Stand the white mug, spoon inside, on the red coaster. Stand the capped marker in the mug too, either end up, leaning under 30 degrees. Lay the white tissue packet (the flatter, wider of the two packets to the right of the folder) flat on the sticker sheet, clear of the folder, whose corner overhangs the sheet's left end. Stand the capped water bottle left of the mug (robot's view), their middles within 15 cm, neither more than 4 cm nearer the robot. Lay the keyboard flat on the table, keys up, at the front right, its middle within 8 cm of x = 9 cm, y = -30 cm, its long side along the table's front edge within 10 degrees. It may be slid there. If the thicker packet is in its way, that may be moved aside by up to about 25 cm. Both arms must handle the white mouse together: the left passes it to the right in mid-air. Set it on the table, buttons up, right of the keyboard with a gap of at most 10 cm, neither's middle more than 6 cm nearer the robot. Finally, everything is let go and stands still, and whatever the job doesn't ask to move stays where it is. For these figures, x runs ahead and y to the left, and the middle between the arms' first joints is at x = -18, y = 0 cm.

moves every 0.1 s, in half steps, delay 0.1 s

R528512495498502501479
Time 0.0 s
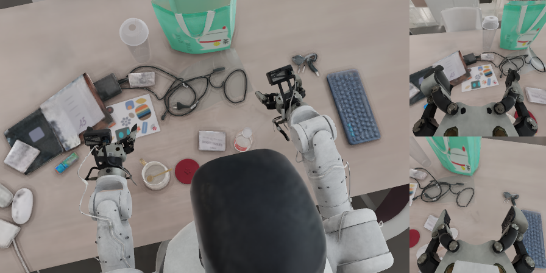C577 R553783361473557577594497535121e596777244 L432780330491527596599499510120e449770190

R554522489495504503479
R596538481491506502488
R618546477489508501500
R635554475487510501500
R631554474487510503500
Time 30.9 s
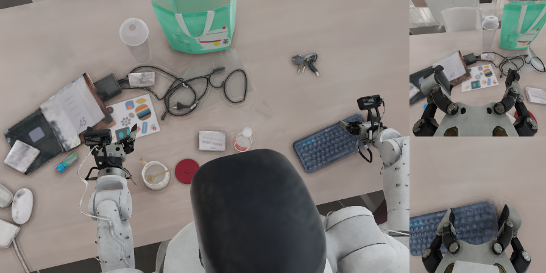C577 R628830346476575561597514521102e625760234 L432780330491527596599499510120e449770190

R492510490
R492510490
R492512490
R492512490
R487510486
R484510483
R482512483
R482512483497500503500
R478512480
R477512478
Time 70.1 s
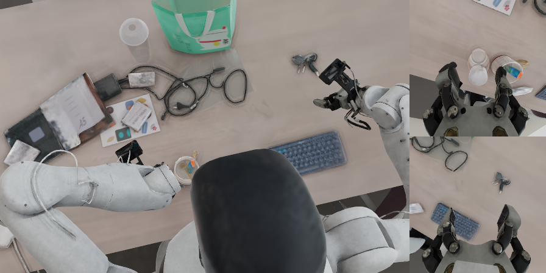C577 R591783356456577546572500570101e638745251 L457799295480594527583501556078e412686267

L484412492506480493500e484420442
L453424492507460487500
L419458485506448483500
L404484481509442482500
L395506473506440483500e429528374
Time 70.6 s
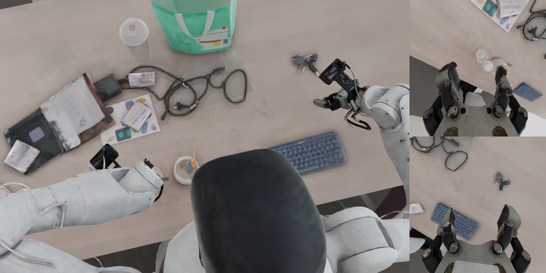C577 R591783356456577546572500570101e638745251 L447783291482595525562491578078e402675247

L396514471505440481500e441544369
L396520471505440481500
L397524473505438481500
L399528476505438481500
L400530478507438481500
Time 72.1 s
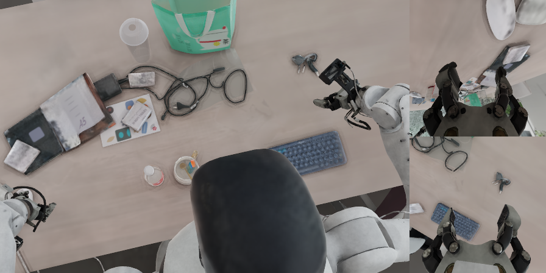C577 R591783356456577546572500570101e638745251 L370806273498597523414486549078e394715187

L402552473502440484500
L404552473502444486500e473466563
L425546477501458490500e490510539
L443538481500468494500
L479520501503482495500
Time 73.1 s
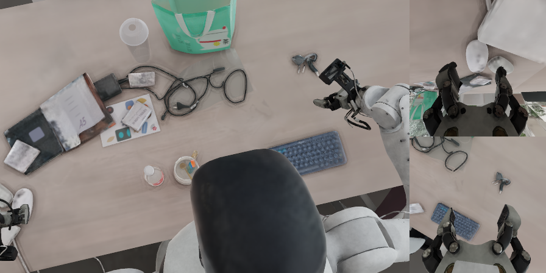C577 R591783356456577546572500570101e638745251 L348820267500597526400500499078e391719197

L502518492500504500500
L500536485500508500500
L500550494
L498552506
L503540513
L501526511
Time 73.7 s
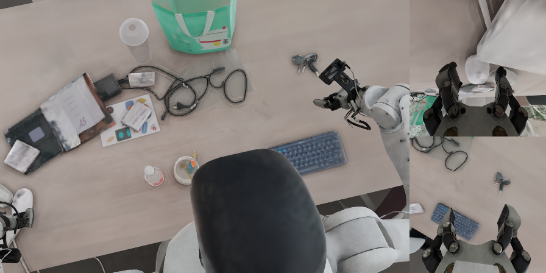C577 R591783356456577546572500570101e638745251 L348830265501597525400501503078e393728198

L498510506502500501461
L499504502500500500461
L499500502500500500473
L500500500500500500485
L500500500500500500485
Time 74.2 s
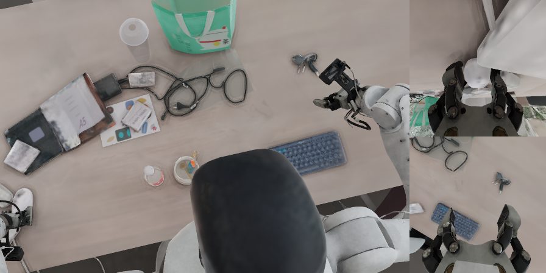C577 R591783356456577546572500570101e638745251 L348832266501597526400501503056e394730199

L498500499500500500485
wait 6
L505478503
L509456506502502501490
L534444527507516504490
L565444546511528505490
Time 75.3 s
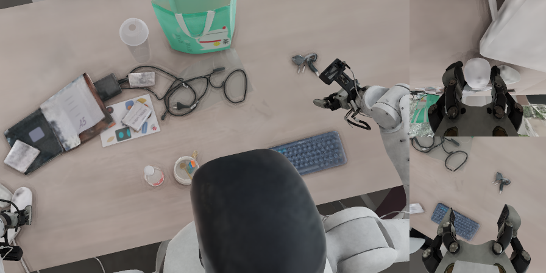C577 R591783356456577546572500570101e638745251 L350827268502596527400500505056e393726198

L592446561513536505490
L599446565513538505490e495462488
L607446567513538505490e501480490
L607446573515536504490
L605446575515538504490
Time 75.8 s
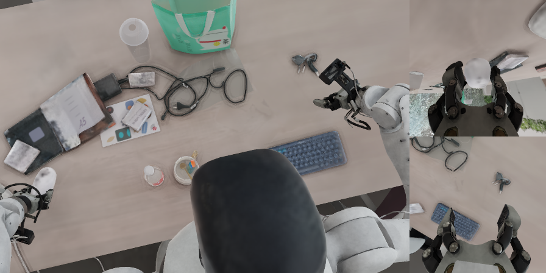C577 R591783356456577546572500570101e638745251 L372813284507592537406493534056e391715195

L603446574517538505490
L604446577517538505490
L607448575515538504490
R472494497505494497489 L608448578517538505490
R443490496509490496489 L608446584520536503490
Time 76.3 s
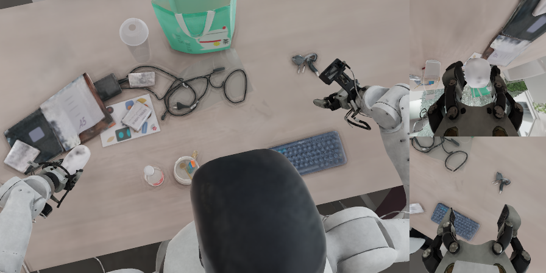C577 R590783355456577546572499570099e638745252 L398801301517588545424482562056e390717199

R401482491516480494494 L610448584518536503490
R379476487519474489500 L610448584520536503490
R366472484522472487500 L610450584520538503490
R365472486522472487500 L611454580517538505490
R363472485521470489500 L611456582518536503490
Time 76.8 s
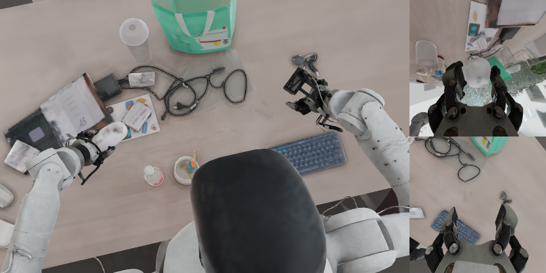C577 R564779353454574549557482580090e636746258 L426790321529582550450469581056e395735211

R363470487521472489500e450540566 L609458582518536503490
R361470487521472489500e431552567 L609464582517536505490
R359466486523472491500 L611468580517536505490e532516599
R361466485523472490500 L614476579516538502490e532500601
R360470482521470489500 L610484578515538504490
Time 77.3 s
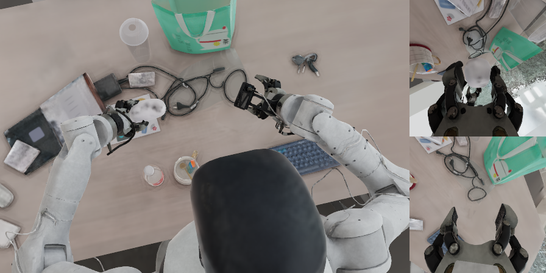C577 R531773350451570552534460585090e622755274 L454782341543576550480455587056e404745234

R361470485521470491500 L608494578515536504490
R369474487519474489500 L607502575515534504490
R398480488515480491500 L582510558511526505490
R424482491512484495500e453490539 L559512542507520504490
R465492499507492496500e481488524 L527506524504510501490e508476531
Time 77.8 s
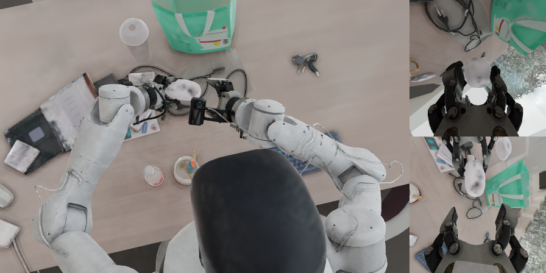C577 R501767347446566552511444582090e601760288 L479783358554572544507444582056e414742256

R487496501 L506500508e497482512
L496500501
hold
hold
hold
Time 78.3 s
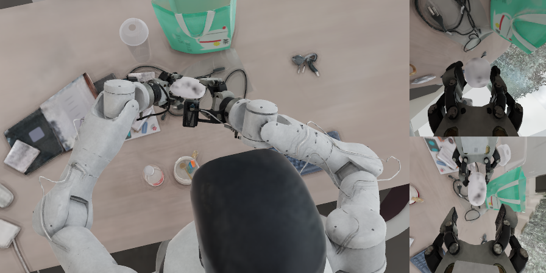C577 R498767347445566552508442581090e599759291 L481783360555571544509443582056e414740259

R487514511
R476530521
R468544527
R465548532
R468542527
R476534523
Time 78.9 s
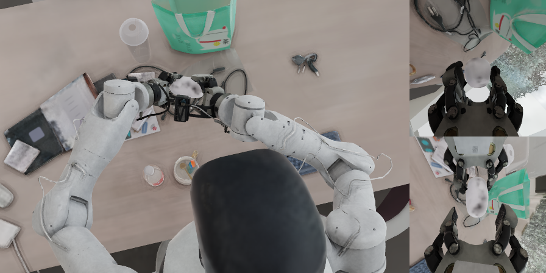C577 R491775353445565552509442581090e594760291 L481783360555571544509443582056e414740259

R479526517
R484522514
R492510506498500499460
R498504501498500499460
R500500500500500500465
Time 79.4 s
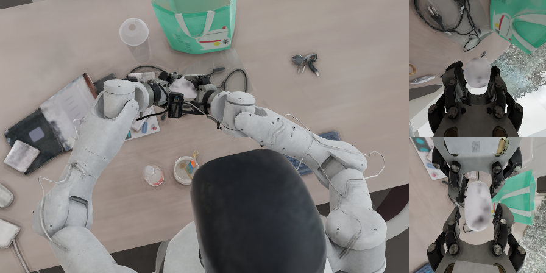C577 R487780356445566552508443582068e590760292 L481783360555571544509443582056e414740259

R501500502500500500484
R502500501500500500488
R502500501500500500488
R500500500500500500488
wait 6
L500500500500500500530
L500500500500500500530
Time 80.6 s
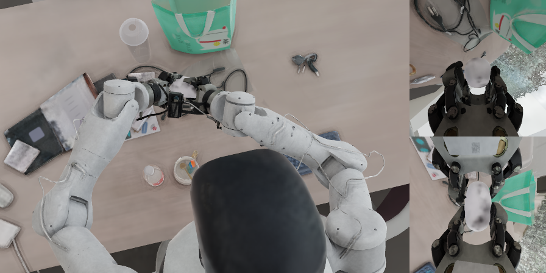C577 R487780356445566552508443582055e590760292 L481783360555571544509443581059e414740259

L500500500500500500523
L499500502500500500506
hold
hold
hold
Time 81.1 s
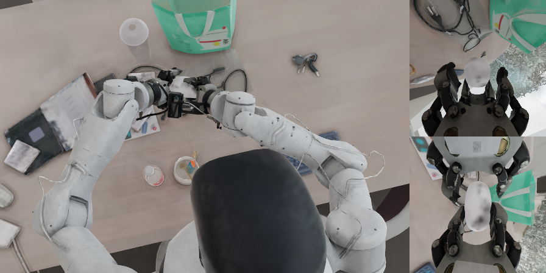C577 R487780356445566552508443582055e590760292 L481783360555571544509443581084e414739259

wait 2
L481490493
L460480488
L439474486
L436470483
L427472479e452458469
L422474476e451454467
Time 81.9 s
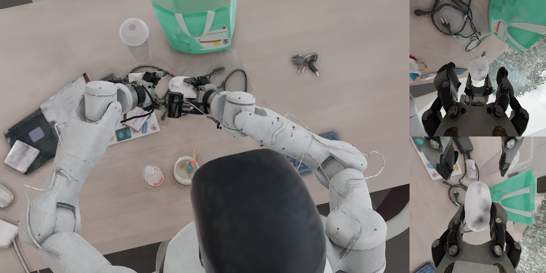C577 R487780356445566552508443582055e591760292 L469778357556571544509443581084e407735254

R528500495499506504490 L404482471
R554502489498512506490 L397484465
R592506480496518509490 L416490472
R615508472493522513490 L439494480
R627512471493524513490 L472498489
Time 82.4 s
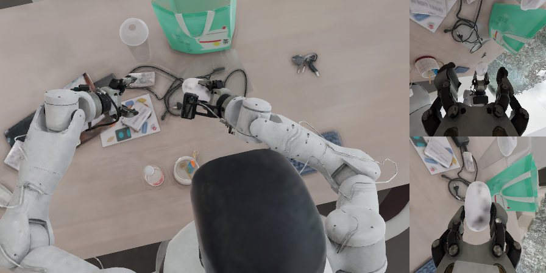C577 R500780354447564556520445581055e602761286 L448773350555571544509443581084e397726244

R626516469493524513490 L488502497
R628518467493524513490
R628520467493524513490 Le496484501
R628524467493524513490e601426413 Le496482501
R628526467493524513490e595402419 L494500498
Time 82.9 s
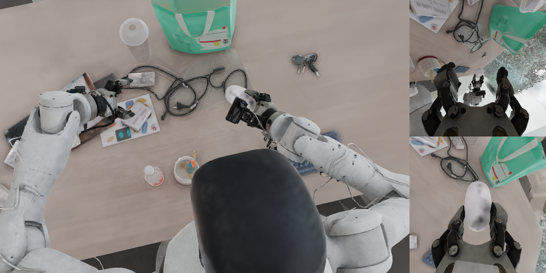C577 R532783347452560563545455577055e629751267 L446773349555571544509443581084e396724243

R631530466491524510490
R629532465490522508490
R626538460490522508490
R633540458491524512490e503498346
R654546457488530515490e483518320
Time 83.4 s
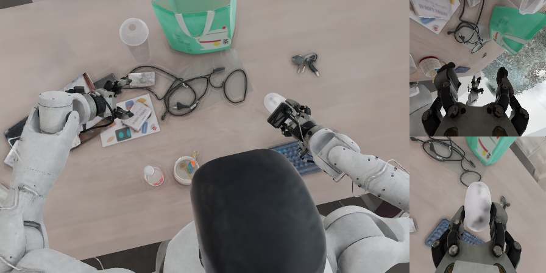C577 R561788341457558569563465569055e645728249 L445773349555571544509443581084e395723243

R660550465489534512490
R638542472493530513490
R629542471492528514490
R629546471491528512490
R627548471491528512490
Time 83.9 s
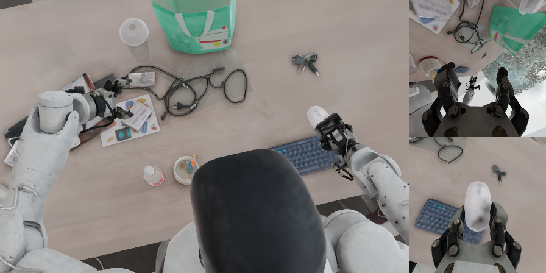C577 R596799332467559573582480553055e639730217 L445773349555571544509443581084e395723243

R623554472493526513490e475514461
R622558474493526513490e476522473
R618562477494528515490
R613566478495528513490
R592570480493524511490
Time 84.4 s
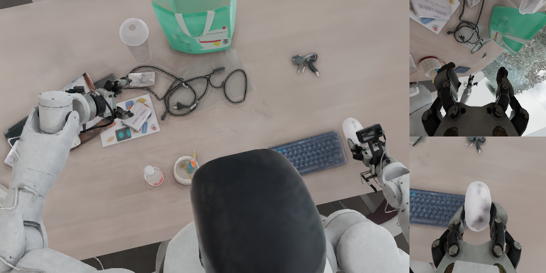C577 R626813326477561576594494534055e635733210 L445773349555571544509443581084e395723243

R572566484495520511490
R535554493498510506490
R513544499
R499528504
R499518504
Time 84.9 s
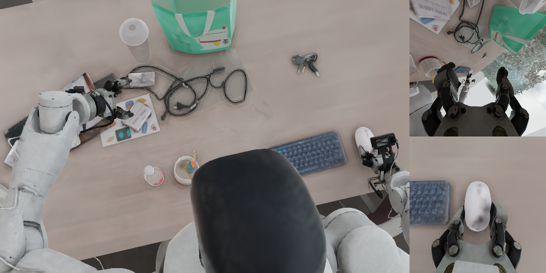C577 R638827322482562576597499524055e634739213 L445773349555571544509443581084e395723243

R499508504
hold
hold
hold
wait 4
R500500500500500500532
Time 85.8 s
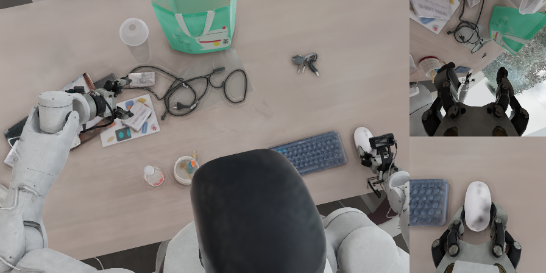C577 R638829323482562577597500524055e633740214 L445773349555571544509443581084e395723243

R500500500500500500532
R500500500500500500523
R500500500500500500506
hold
hold
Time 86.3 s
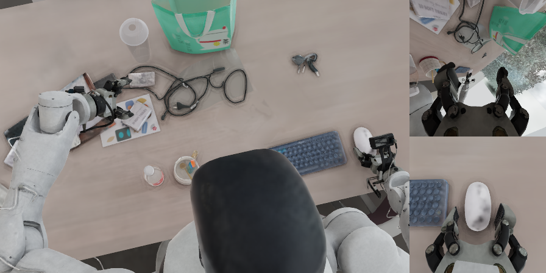C577 R638829323482562577597499524085e633739214 L445773349555571544509443581084e395723243

hold
R503480490
R505458483
R505438474
R505428472
R506416477
R505408481
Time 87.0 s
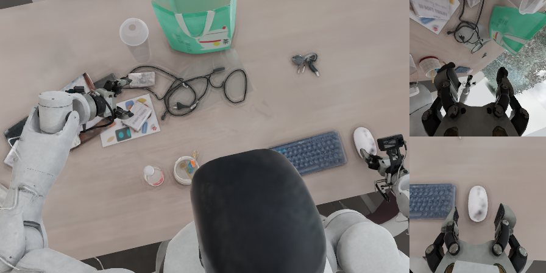C577 R639815319482561577597500523086e633732207 L445773349555571544509443581084e395723243

R501424488
R500444494e480496472
R499474496e482510483
R501488502
hold
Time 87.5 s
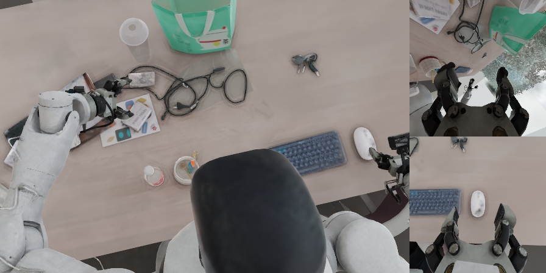C577 R639801317482562577597499524086e630727201 L445773349555571544509443581084e395723243

hold
hold
hold
hold
hold
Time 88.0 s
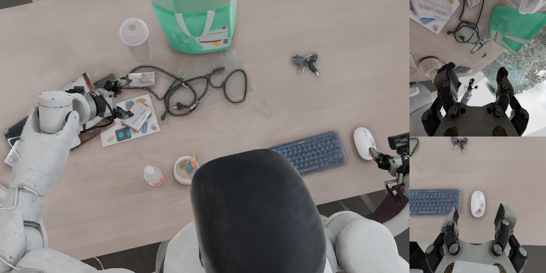C577 R639801317482562577597499524086e630727201 L445773349555571544509443581084e395723243

hold
hold
hold
hold
hold
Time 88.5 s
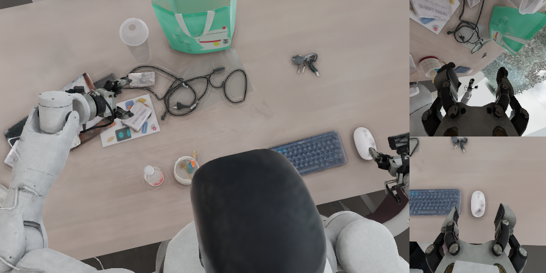C577 R639801317482562577597499524086e630727201 L445773349555571544509443581084e395723243

hold
hold
hold
hold
hold
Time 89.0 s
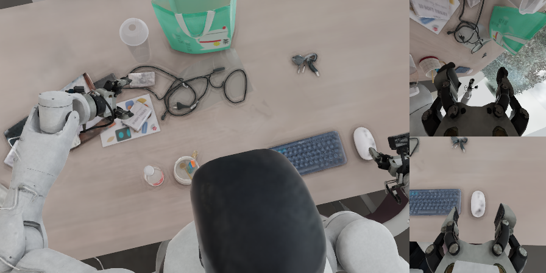C577 R639801317482562577597499524086e630727201 L445773349555571544509443581084e395723243

done
